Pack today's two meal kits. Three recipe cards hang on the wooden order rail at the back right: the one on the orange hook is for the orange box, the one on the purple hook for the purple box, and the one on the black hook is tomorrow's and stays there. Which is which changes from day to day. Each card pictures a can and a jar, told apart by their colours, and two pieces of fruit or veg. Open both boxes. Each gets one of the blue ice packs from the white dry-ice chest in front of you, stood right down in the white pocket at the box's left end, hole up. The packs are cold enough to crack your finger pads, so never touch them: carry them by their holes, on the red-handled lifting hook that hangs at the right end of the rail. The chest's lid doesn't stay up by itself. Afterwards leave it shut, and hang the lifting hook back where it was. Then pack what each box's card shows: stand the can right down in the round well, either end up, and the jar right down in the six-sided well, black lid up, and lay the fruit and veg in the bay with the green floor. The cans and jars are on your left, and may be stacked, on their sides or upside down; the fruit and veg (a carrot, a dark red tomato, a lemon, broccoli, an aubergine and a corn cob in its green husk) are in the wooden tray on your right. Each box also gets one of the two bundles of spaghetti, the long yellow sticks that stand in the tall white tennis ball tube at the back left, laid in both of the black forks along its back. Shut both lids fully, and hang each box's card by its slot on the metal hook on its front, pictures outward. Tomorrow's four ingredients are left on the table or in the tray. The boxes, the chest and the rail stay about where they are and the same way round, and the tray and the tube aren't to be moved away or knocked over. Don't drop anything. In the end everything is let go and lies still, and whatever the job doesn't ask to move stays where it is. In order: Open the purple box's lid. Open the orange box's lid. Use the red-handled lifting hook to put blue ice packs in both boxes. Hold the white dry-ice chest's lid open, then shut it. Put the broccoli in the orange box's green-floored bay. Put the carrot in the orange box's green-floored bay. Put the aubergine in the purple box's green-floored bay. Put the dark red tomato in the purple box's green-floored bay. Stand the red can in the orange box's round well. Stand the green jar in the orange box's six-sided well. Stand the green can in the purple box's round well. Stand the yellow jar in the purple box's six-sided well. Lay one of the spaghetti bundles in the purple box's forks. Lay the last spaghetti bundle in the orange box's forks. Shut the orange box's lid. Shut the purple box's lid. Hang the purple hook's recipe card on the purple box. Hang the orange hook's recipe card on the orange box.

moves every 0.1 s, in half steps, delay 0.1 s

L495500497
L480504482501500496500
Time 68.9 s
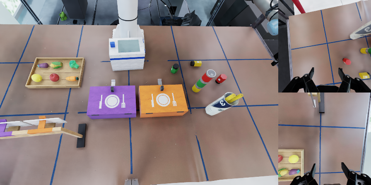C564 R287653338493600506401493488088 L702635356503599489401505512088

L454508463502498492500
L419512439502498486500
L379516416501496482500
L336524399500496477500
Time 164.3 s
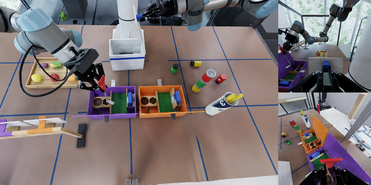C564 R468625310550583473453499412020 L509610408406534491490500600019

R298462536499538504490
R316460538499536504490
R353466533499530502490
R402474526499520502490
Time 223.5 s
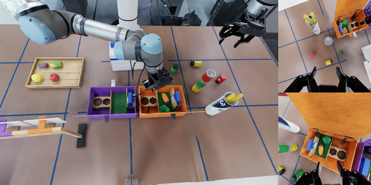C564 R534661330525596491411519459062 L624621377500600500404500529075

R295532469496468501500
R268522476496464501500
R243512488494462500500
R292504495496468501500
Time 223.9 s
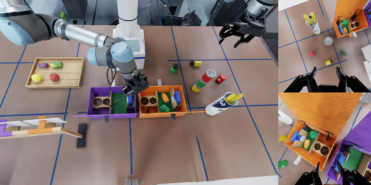C564 R507666326525597493418517445062 L624621377500600500404500529075

R258492506494464500500
R236478521492458500500
R287478522494466498500
R262462539492462498500
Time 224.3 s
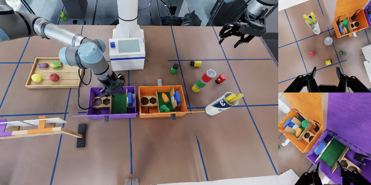C564 R478666326526596494427515433062 L624621377500600500404500529075

R251444558492458498500
R300450551494466498500
R290434568492462498500
R290422583492462498500
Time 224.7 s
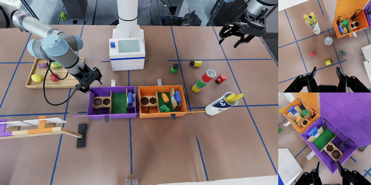C564 R450662331527596496439514422062 L624621377500600500404500529075

R285406600491458496500
R333422582493468496500
R348416590493468496500
R367416589493470496500
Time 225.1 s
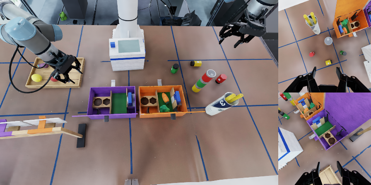C564 R425652341529596497452512413062 L624621377500600500404500529075

R379416590493472496500
R398424583493474496500
R425440565494480498500
R453458544496486499500
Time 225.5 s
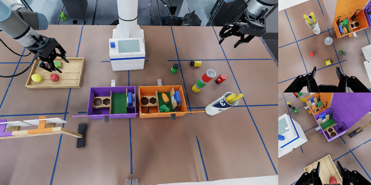C564 R410643351530595498462510408062 L624621377500600500404500529075

R474474526498492499500
R488486515
R494492507
R499496504
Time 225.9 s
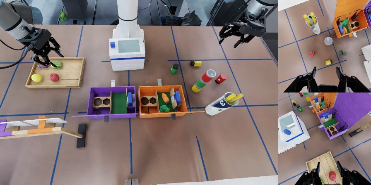C564 R406639355531595498467509406062 L624621377500600500404500529075

R499496502
hold
hold
R498506501
R487524503498496499500
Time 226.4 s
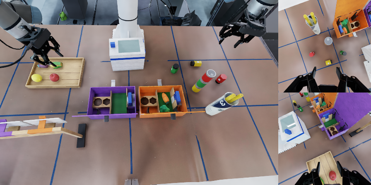C564 R406639355531595498467509406062 L624621377500600500404500529075

R468548504498492499500
R446580510496488499500
R419610518496482499500
R390632531494478498500
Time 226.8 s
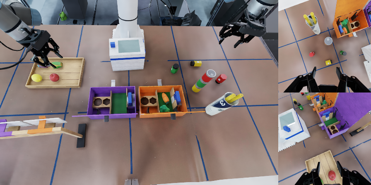C564 R402643356531595498470508405062 L624621377500600500404500529075

R364648545494474498500
R339654563492472498500
R316652580492470498500
R298642598492470498500
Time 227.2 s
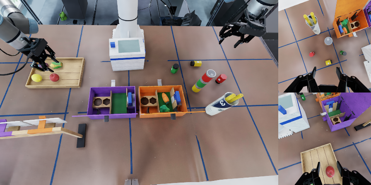C564 R387660360532595499479506402062 L624621377500600500404500529075

R340604580494476498500
R336588589494478498500
R336572595494478498500
R330562602494478498500
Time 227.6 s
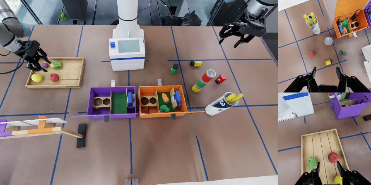C564 R366674370533594500490503401062 L624621377500600500404500529075

R335550601494478498500
R354536592494482498500
R386524571496486499500
R425514548498492499500
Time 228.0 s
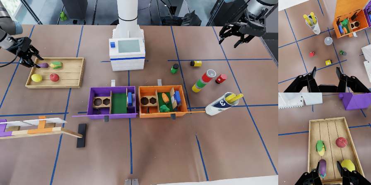C564 R347681382534594501499501400062 L624621377500600500404500529075

R455508528
R476504514
R488504507
R493502504
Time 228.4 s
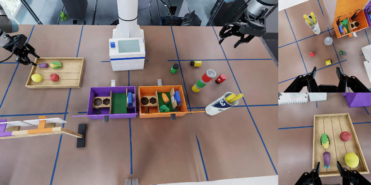C564 R341682386534594501502500400062 L624621377500600500404500529075

R495502503
hold
hold
hold
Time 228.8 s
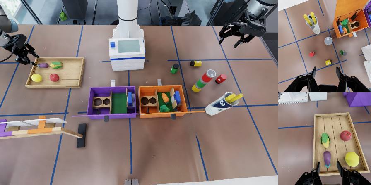C564 R340682387534594501502500400062 L624621377500600500404500529075

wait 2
R506510500
R511522499
R516532500
R521538499
R523542500
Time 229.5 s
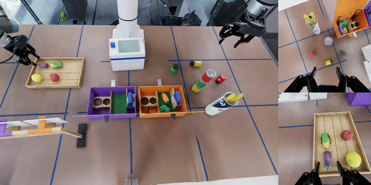C564 R340684387533594501502500400062 L624621377500600500404500529075

R523544500
R523544500
R523544500
R521538499
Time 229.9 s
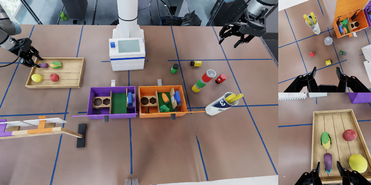C564 R342689387533594501502500400062 L624621377500600500404500529075

R516532500
R513522499499498498460
R511512499499498498460
R507506498501498498460
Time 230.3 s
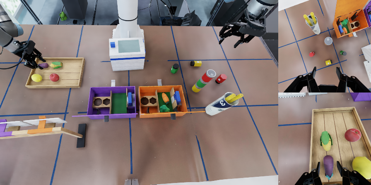C564 R344693387534594501502500400062 L624621377500600500404500529075

R506502500
R504500499500500500460
R504498499500500500460
R502496499500500500465
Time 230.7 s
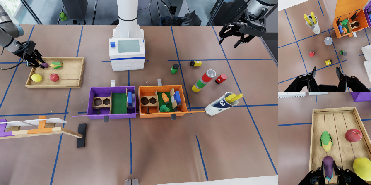C564 R344694387534594501502500400035 L624621377500600500404500529075

R502496499500500500465
R502478499500500500465
R500462500
R500442492
